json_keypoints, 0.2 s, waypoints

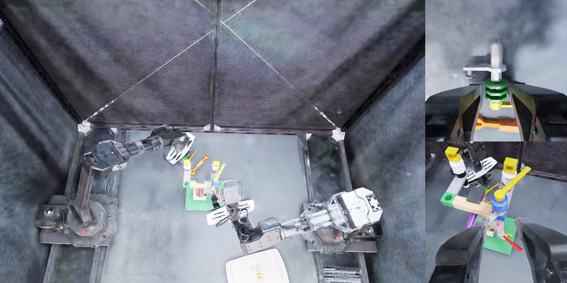R 58 -28 291, 79 31 -53, 34 -94 -4, 33. L 281 121 14, -2 -3 -100, 84 -54 0, 24. Camera -214 17 1256, 43 -1 -90, 2 -100 3
{"right": {"points": [-36.9, -64.5, 354.6, 48.8, -3.0, 291.6, 66.7, -52.7, 289.5]}, "left": {"points": [283.7, 124.3, 133.5, 299.3, 109.2, 13.4, 262.6, 132.8, 13.6]}}

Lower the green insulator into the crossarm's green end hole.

{"right": {"points": [-37.0, -64.6, 354.6, 48.5, -2.9, 291.5, 66.5, -52.6, 289.4]}, "left": {"points": [284.1, 123.9, 144.0, 289.8, 115.2, 24.0, 272.9, 126.0, 24.1]}}
